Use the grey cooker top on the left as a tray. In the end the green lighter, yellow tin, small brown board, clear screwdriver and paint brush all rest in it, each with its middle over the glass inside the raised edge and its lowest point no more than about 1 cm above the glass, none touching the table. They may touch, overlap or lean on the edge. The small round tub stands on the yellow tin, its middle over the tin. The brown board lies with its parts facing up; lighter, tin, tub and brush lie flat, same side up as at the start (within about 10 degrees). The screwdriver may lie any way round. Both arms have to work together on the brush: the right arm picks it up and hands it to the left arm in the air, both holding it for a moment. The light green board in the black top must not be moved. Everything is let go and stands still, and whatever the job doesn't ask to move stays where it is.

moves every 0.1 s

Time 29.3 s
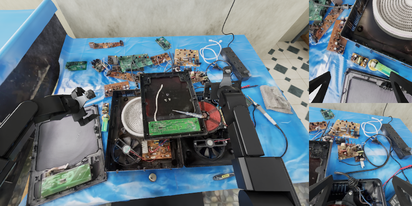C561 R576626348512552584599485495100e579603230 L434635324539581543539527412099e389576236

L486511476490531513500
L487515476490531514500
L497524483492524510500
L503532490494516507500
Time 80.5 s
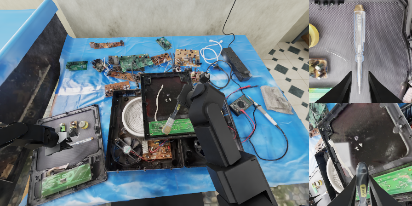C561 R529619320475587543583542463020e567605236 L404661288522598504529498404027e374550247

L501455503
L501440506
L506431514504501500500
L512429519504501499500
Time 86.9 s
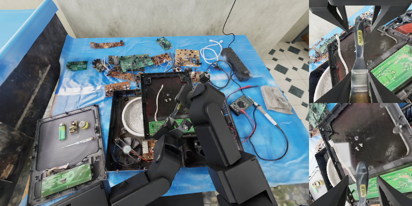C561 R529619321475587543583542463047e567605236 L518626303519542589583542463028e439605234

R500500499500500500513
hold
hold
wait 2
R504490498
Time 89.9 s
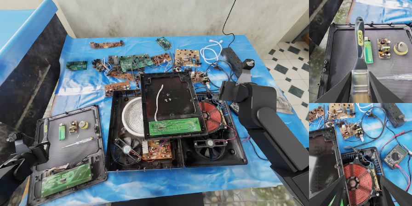C561 R574609325512578562598501480059e608589234 L383648287485570570597496525028e377558202

R502495502 L471550494497496501490
R502496502 L492542491497497499490
R501496502 L497530493498497500490
R500497501 L501516496
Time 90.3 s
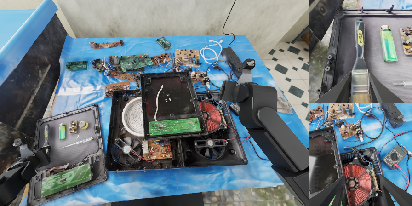C561 R575609325513577562598500480059e608589234 L378661286483571568596497528028e381565206

R500498500 L503507498
R499498500 L505503499
R499498500 L505503499
L505503499
L505503499
L505503499
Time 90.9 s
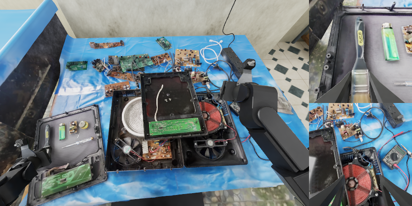C561 R575608325513577562598500479059e608588234 L378662285483572568596497528028e381566206

L503502500
hold
hold
hold
hold
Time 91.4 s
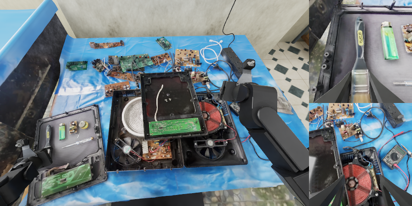C561 R575609325513577562598500479059e608588234 L379662285483572567596496528028e382566206

L501499499500500500521
L501499500500500500521
L501499500500500500516
hold
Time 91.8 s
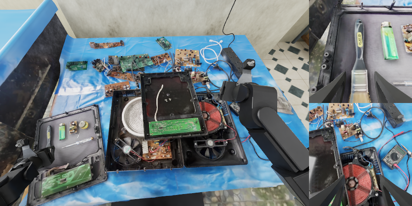C561 R575609325513577562598500479059e608588234 L379662285483572568596496528047e382566206

hold
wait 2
L500490497
L500480494
L500460488
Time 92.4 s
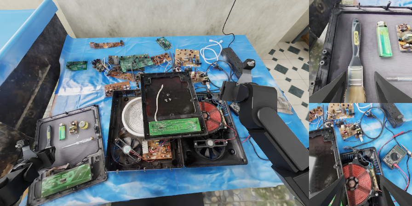C561 R575609325513577562598500479059e608588234 L381659283483572567596495529047e380563203

L493443487
L495434490502503501500
L502435491502503500500
L503448492
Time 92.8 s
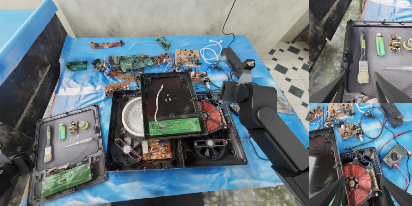C561 R575609325513577562598500479059e608588234 L378640277482572567595497530047e374546196

L504459495
L502476501
L500488502
L498494504
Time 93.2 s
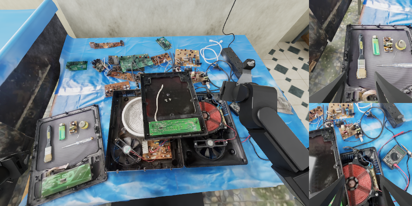C561 R575609325513577562598500479059e608588234 L380631274483572567596496528047e372539194

L497493505
L497494505
L497494505
L498495503
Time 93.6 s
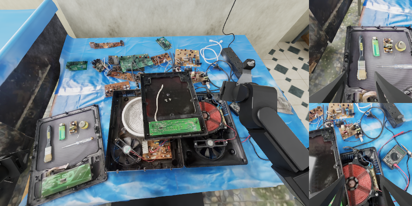C561 R575609325513577562598500479059e608588234 L379630275483572568596496528047e372538194

L499496502
hold
hold
hold
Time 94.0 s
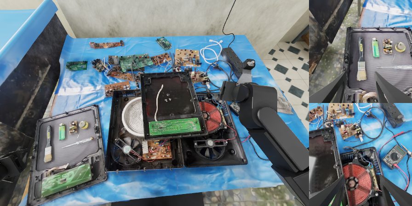C561 R575609325513577562598500479059e608588234 L379630276483572568596496528047e372538194

hold
hold
hold
hold
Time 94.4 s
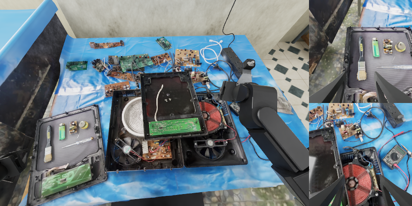C561 R575609325513577562598500479059e608588234 L379630275483572568596496528047e372538194

hold
hold
hold
hold
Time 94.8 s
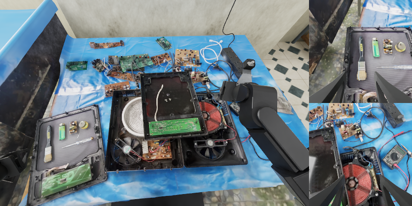C561 R575609325513577562598500479059e608588234 L379630275483572568596496528047e372538194

hold
hold
hold
hold
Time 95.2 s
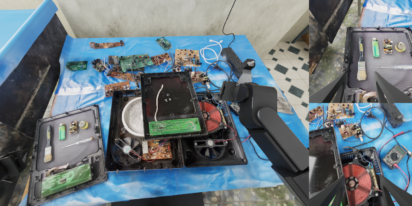C561 R575609325513577562598500479059e608588234 L379630276483572568596496528047e372538194

done
